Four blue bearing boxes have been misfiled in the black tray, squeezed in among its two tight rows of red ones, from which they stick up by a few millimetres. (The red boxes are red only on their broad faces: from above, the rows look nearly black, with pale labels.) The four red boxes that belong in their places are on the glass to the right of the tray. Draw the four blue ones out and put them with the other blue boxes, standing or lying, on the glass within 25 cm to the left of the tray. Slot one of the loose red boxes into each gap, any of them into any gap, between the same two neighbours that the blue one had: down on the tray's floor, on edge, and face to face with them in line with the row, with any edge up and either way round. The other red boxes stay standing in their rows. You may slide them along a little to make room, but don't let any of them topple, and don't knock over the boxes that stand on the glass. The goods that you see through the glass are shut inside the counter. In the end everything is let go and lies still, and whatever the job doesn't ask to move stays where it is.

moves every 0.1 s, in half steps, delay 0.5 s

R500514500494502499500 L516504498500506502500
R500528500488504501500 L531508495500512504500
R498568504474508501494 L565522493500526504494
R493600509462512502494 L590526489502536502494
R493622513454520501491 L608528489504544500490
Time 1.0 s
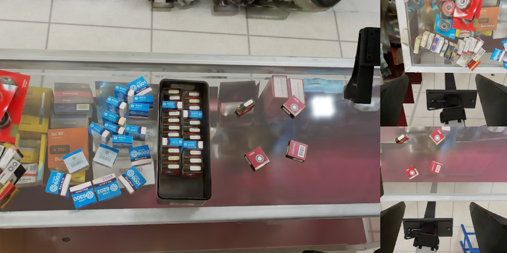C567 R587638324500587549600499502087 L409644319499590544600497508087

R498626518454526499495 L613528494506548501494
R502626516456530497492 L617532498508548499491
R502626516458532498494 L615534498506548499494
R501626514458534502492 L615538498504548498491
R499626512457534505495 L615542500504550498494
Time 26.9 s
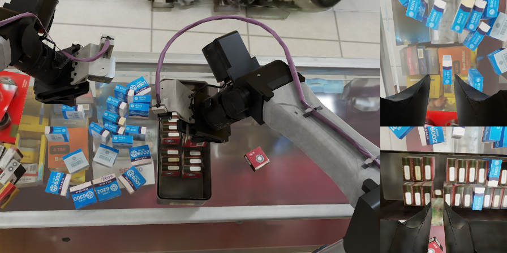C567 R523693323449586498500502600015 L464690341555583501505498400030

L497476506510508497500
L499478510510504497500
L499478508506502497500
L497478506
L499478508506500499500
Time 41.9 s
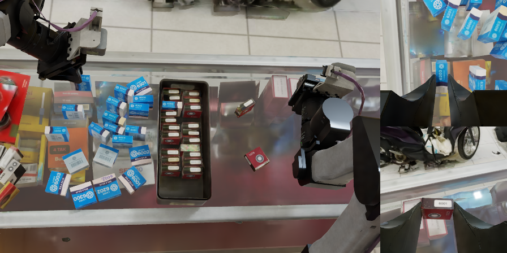C567 R593704365521518596598500478040 L471697354568574500503497400015

R500506500498500500490 L500504498
R500520498496502500490 L498510496498500502490
R500526498 L497522492
R500534498 L497530490
R500522498498500500523 L499534492
R500508500500500500523 L500528496
R500508500498500500521 L500518502500500500516
R500508500 L500516502500500500516
R501472510506500499500 L498516498498500502514
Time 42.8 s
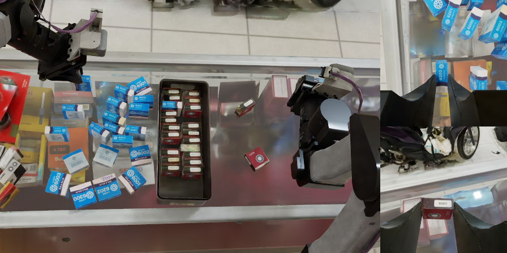C567 R593706365522518596597500478040 L471699354568574500503497400015

R502436520514500498500 L498514496
R502388520520500498500 L500488504502500500500
R502350520526500497500 L503464512506500501500
R522350522519494496500 L502438518510500499500
R544370523507488495500 L503412526514500498500
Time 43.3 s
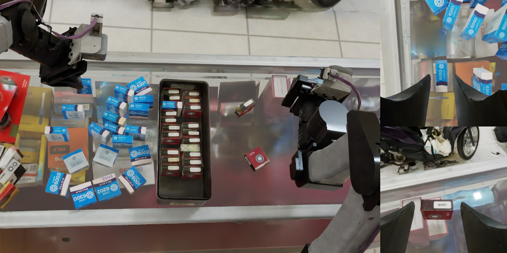C567 R593706365522517596597500478062 L471701354568573501503499400030

R541416527487466493495 L479412524512498503500
R527444531475446489495 L455414521511496511500
R494466538469424489494 L432436515508496519500
R472472539469408487500 L410456511507494525500
R462468538474402483500 L417476503503496525500
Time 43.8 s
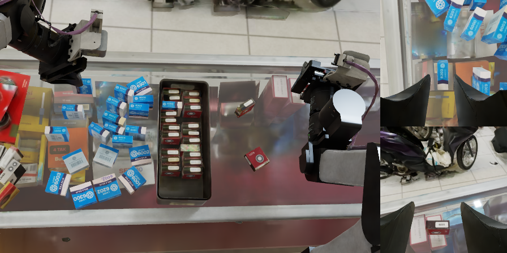C567 R595687367522513597598501478062 L471696355568573501503499400030

R462476534476398479500 L434486497501500524500
R463478530482398476494 L456486499504502519500
R467476531491400473494 L468492503504502515500
R475482527495402467494 L473494505505500511500
R481490524498404462500 L477492508505500509500
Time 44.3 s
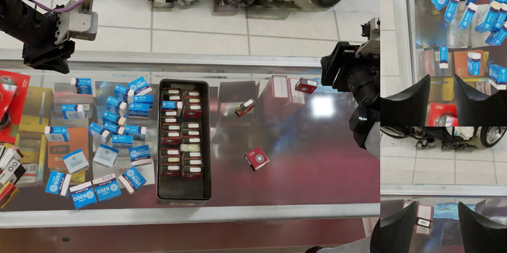C567 R599686370487545588599501515055 L462686354562578500504497400030

R484492520502404458495 L479490508503498506500
R478496518504402458500 L479490508503498506500
R486510501504410462500 L481490510506498505500
R496526481499418468500 L481492510504498504500
R507534473499438476500 L481494508504498504500
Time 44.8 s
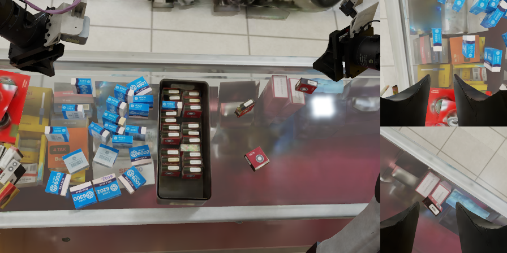C567 R593688368450571550575508565047 L459686352557582498502496400030

R512536479502454482500 L481492510504498504500
R513524495507474491500 L481494508504496504500
R506518499506486499500 L481494510504496504500
R500514498502492504500 L479494506501496506500
R498506500502494504500 L479494506501496506500
